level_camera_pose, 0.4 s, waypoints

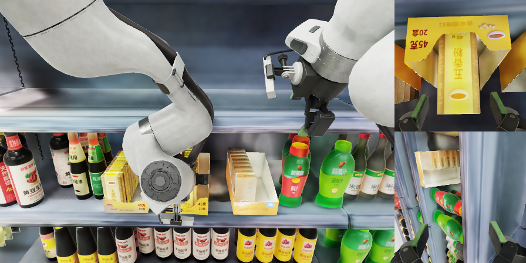R 232 168 513, 1 77 64, 1 -64 77, 86. L -33 406 621, 8 53 84, -100 2 8, 86. Camera 520, 0 37 93, 100 0 0
R558542378501577564501436577086 L492601405508553584400502508086

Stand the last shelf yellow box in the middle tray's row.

L490594393508553584400502509086
